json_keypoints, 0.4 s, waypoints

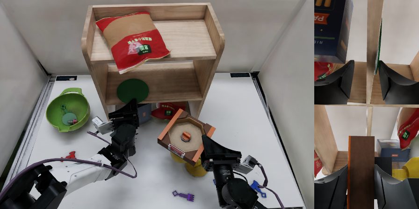R 265 -161 231, 100 2 -1, -1 -1 -100, 40. L 423 90 202, 98 15 -8, 8 3 100, 41. Camera 0 11 831, 56 -2 -83, -1 -100 2
{"right": {"points": [144.9, -164.0, 231.3, 265.1, -161.0, 260.6, 264.7, -161.7, 200.7]}, "left": {"points": [305.1, 71.7, 211.9, 425.7, 90.9, 232.6, 420.8, 89.4, 171.4]}}

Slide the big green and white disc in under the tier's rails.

{"right": {"points": [144.9, -163.9, 231.4, 265.0, -161.1, 240.7, 264.8, -161.4, 220.7]}, "left": {"points": [297.7, 72.9, 222.7, 417.4, 92.2, 247.2, 414.9, 90.4, 187.0]}}
